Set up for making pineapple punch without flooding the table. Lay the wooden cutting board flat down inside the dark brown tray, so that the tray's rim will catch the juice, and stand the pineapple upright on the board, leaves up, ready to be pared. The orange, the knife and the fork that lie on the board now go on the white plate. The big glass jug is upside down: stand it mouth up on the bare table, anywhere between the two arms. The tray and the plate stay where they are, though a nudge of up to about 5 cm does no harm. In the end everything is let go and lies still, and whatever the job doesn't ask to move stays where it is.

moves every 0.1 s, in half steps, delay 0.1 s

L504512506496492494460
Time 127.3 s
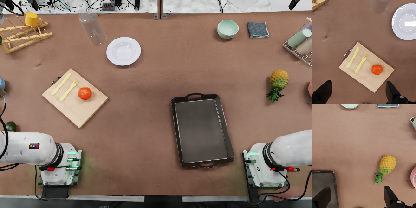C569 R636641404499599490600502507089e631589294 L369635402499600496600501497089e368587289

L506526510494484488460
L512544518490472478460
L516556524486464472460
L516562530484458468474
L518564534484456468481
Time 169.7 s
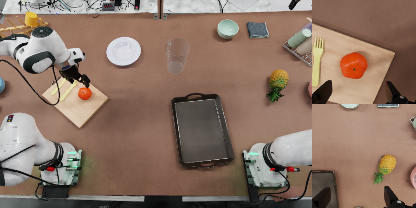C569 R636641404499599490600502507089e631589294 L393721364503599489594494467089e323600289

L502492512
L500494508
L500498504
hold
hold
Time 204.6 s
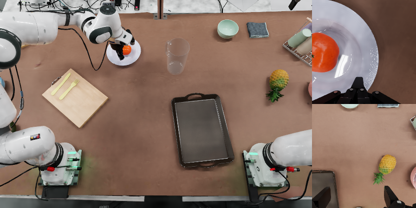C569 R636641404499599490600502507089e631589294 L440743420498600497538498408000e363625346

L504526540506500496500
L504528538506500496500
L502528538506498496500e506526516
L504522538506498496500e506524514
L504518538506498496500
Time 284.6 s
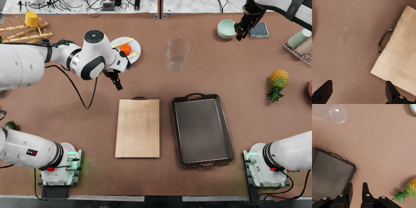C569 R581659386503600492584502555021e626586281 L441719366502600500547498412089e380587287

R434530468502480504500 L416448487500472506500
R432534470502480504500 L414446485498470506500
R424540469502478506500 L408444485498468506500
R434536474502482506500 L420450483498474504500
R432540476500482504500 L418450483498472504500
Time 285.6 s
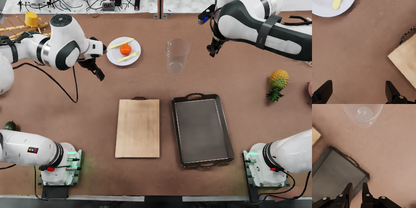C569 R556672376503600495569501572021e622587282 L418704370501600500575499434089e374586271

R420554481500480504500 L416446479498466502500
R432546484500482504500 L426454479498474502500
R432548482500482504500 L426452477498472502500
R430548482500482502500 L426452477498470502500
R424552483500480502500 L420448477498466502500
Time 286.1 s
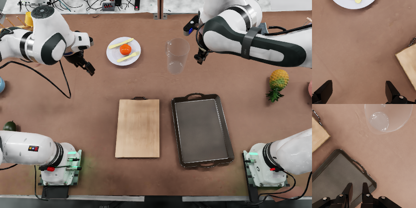C569 R543680372502600496561502579021e618588286 L407697372501600501586500448089e372587264

R436544486500482502500 L430454476498474502500
R434546488500482500500 L432452478496474502500
R432548492502480500500 L432452478496474502500
R424552493502478500500 L428448482496472504500
R432542496502480500500 L440454482496476504500
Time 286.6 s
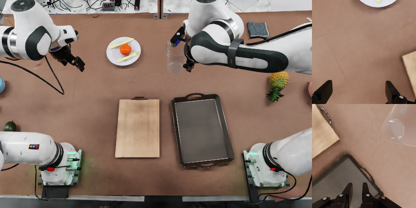C569 R531688367501600496553503585021e614589290 L396691372502600501593499464089e372588259

R430546498502480500500 L444456484496480504500
R426548501502480500500 L448460482496482504500
R418554499502480500500 L448460482496482504500
R430546500502482500500 L452464482496484506500
R426550503502482500500 L458468480496488506500
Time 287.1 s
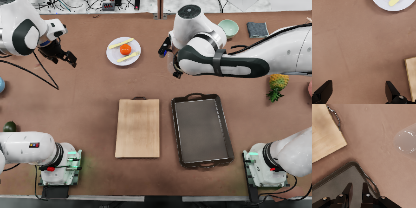C569 R520697364501600497543502590021e609592296 L389686373503600501597498477089e372588257

R424554505502482500500 L462470478496490506500
R418558503502480500500 L464472478496492506500
R430550502502484500500 L466474478496494506500
R428554502500484502500 L470478478496496508500
R426558505502484502500 L474480476496498508500
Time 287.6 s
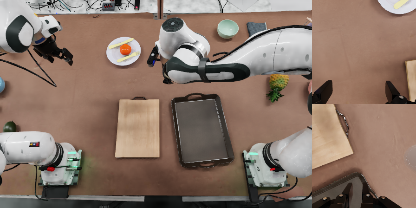C569 R508707362502600497533502594021e602597303 L386683374503600501598497482089e373588256

R420562507502482502500 L476482476496498508500
R430554506502484500500 L476484476496498508500
R428558506500484500500 L476484476496498508500
R424562509502482500500 L480484480498500506500
R420568509502482502500 L486488486
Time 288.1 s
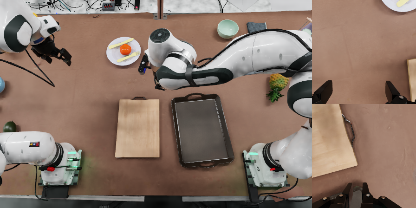C569 R498717360502600498525501597021e594603309 L384682372501600499599499483089e373588256

R430558508502484502500 L492494492
R430562508500484502500
R428564510502482502500 L502506500
R422568513502482502500 L504508500
R432560512502484502500 L504508500
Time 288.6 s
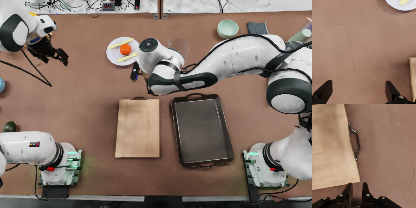C569 R488728360501600498516502599021e586612314 L382680371500600500599500483089e373589253

R430564512502484500500 L504508500
R430564514504484500500 L502508502
R430562514504484500500 L502506502
R440552512504486500500 L500504504
R448544512502488500500 L500502506
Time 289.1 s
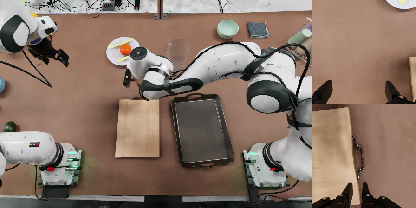C569 R477739359501600499508501600021e578623318 L383681370500600499598500483089e372589253

R456536512502488500500 L500502506
R462530514502490500500 L500502506
R468526512504490500500 L502502506
R474522512504492498500 L502502506
R478518510504494498500 L502502506
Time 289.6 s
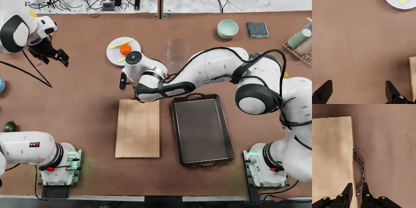C569 R471745359499600499503501600021e574630319 L383681370500600499598500483089e372589253

R478516510502494498500 L500502504
R480516510502494498500
R480518510502492498500
R482518510502494498500
R486514508504494498500
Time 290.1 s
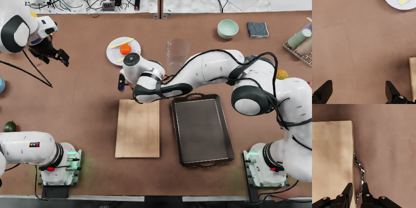C569 R469747359499600499501501600021e572633319 L383681371500600499598500483089e372589254

R490510508504496498500
R492506508504496498500
R492504510
R492502510
R494504508
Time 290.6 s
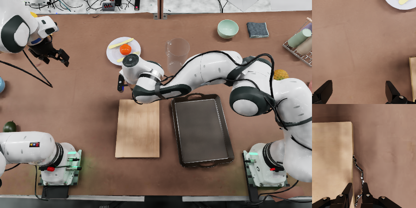C569 R468748360499600500500500600021e571635319 L383681371500600499598500483089e372589254

R496504504
R498504502
hold
hold
hold
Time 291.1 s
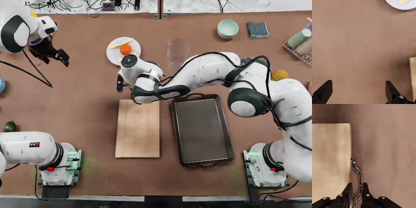C569 R467749360500600500499499600021e570636319 L383681371500600499598500483089e372589254

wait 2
R500502502
R500506506
R498512510
R498512510
R496516510
R494516510498500500500
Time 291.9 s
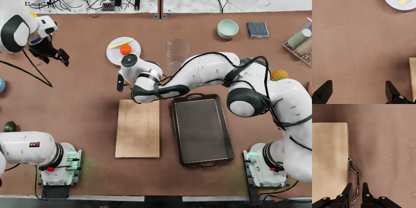C569 R467750362500600501499499600021e570637319 L383681371500600500598500483089e372589254

R492518512
R492518510
R490518508
R492518504
R494518502
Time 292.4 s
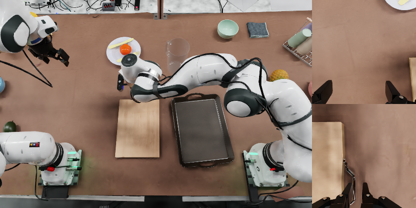C569 R467753363500600500499500600021e569641320 L383681371500600500598500483089e372589254

R494518500
R494518500
R500500500
R500500500
hold
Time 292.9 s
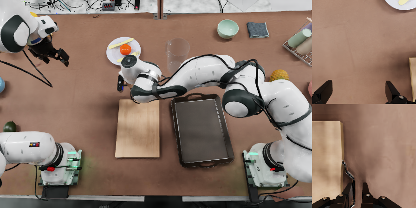C569 R466755363501600499499501600021e568642320 L383681371500600500598500482089e372589254

hold
R502494502500500502506
R504492502502502502506
R502492504502502502506
R500492504
R500492502
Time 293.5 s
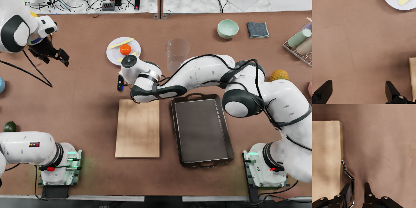C569 R467755363501600500499500600027e568642320 L383681371500600500598500482089e372589254

R500492502
R500496502
R500498502
R500502502
R500508500
R498508500
R498508500
R498510498
R498512500
R496514500
R498514500
R498514498
R498512500
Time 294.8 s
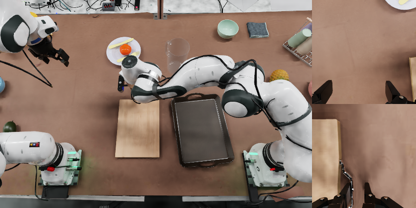C569 R467757364501600500499500600027e568643320 L383681371500600499598500482089e372589254

R498512500
R498512500
R498514500
R498518500
R498520500
R498522500
R500500500500500500500
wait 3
R500500500500500500473
R500500500500500500473
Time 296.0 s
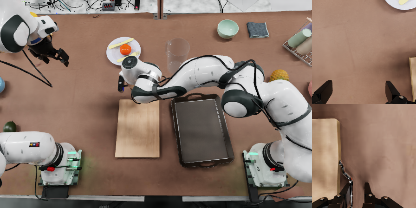C569 R467757364501600500499500600027e568643320 L383681371500600499598500482089e372589254

R500500500500500500473
R502502504500500500488
R504502506500502500493
R504502506500502500493
R504502506500502500493
R504502506
R504502506
R504502506
R504502506
R504486516
R504468526502502500493
R502450536506502500493
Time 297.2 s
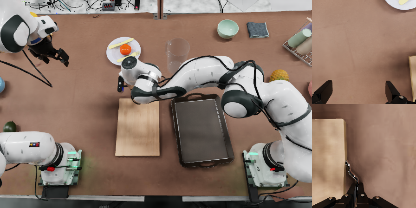C569 R467757364501600500499500600007e568643320 L383681371500600499598500482089e372589254

R500434540508502502493
R496408536516500502493
R496386534524498500493
R498358516536498500493
R502340498544500498493
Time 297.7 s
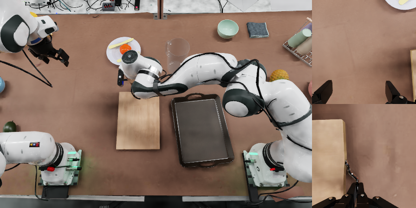C569 R466749373500600508500492600007e569640320 L383681371500600499598500482089e372589254

R506326472550500498493
R512364464536502500493
R516362460538502502493
R520362458542502502493
R520350454550502502493
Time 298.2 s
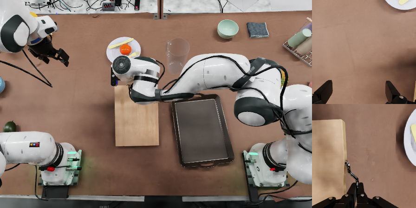C569 R464726372501594533499467594007e570625309 L383681371500600499598500482089e372589254

R520342440554500502493
R522340428556500502493
R525348420556502502493
R527354418554502502493
R529366414554502502493
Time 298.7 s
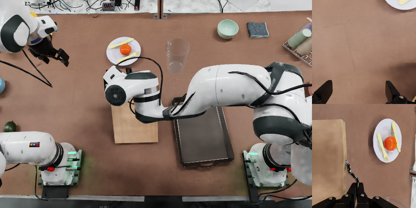C569 R463702363500578563499437578007e574613295 L383681371500600499598500482089e372589254

R527372412554500502493
R527378398554500502493
R525382386552500502493
R525398388536500502493
R523410394522500502493
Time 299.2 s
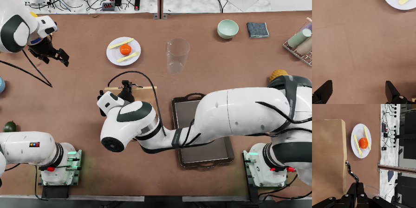C569 R464683345501553585499415553007e576607282 L383681371500600499598500482089e372589254

R523420404512498502493
R522436432508498502493
R522404446
R522368456
R542340452
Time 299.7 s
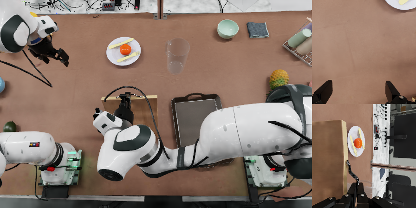C569 R464674331501547588499412547006e578605276 L383681371500600499598500482089e372589254

R538362458
R556364450
R576402443
R596432437498494498493
R612454433498494496493
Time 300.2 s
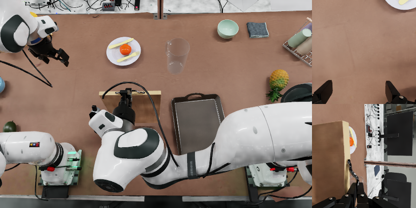C569 R469656326500546589501411546006e586600274 L383681371500600499598500482089e372589254

R600464447500494496494
R606468451
R608468451
R616470447502496502493
R600470453
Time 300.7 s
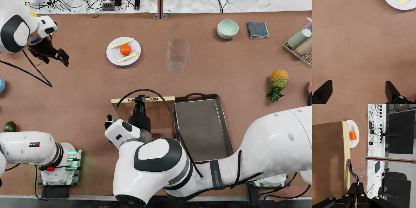C569 R482654318500547588498412547006e597593272 L383681371500600499598500482089e372589254

R606468453502496504493
R610468453502496504493
R618468449
R602468455
R606468455502496504493
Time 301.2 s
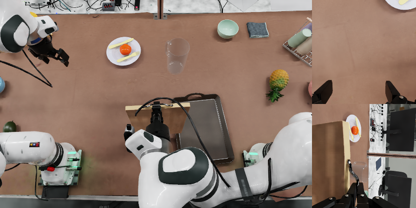C569 R496654312499548588497412548006e610589271 L383681371500600499598500482089e372589254

R608468455502496504493
R616470451502496504494
R602470459504496504493
R606470457504496504493
R610470457504498504493
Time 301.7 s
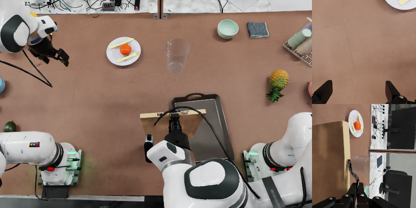C569 R509654305497548588496412548006e623587270 L383681371500600499598500482089e372589254

R618472455504498504493
R600472463504498504493
R602470463504496506494
R606472463504496506493
R616472459504496506494
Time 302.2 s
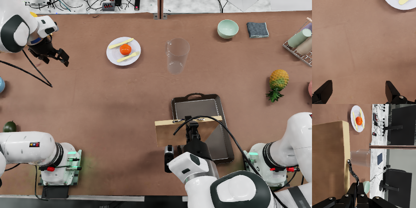C569 R522653298497548588495412548006e635586269 L383681371500600499598500482089e372589254

R600472465504496506493
R604472465504496506493
R608472467504498506493
R616474463504498504493
R598476471504498506494
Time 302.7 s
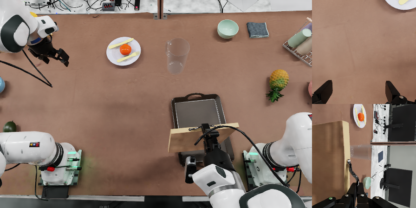C569 R536653291496548587495412548006e647588270 L383681371500600499598500482089e372589254

R598480471504496506493
R596482473504496506493
R596484475504498506494
R584484481504498506493
R568494490504498506493
